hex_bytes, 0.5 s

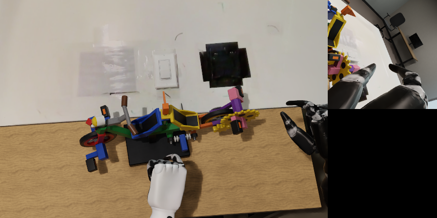R 252 792 301, -76 15 64, 28 -80 53, 20, tips 15 90 168, 14 127 188, 6 91 124, -8 97 116, -31 110 118. L 2 928 227, -23 60 77, 41 -65 63, 0, tips -10 105 160, -12 135 166, -3 110 116, 11 112 111, 35 114 109. Camera 1118, 0 94 35, 100 0 0

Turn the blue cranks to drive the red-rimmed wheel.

800800800800800800C1880080080080080080080080080080080080080080080099D7FA8E167A80A98ACC57FC7E780A801830815800800800800800800800800800
